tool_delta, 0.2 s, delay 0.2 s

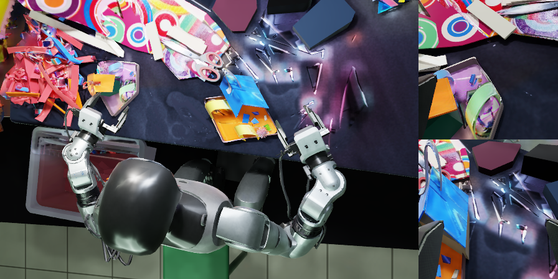R 38 744 49, -44 34 83, 89 1 46, 65. L -438 781 98, 34 45 82, 86 19 -47, 80. Camera 934, -21 98 0, 98 21 0

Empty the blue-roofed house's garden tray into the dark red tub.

R500500500500500500501 L519542534487504489501
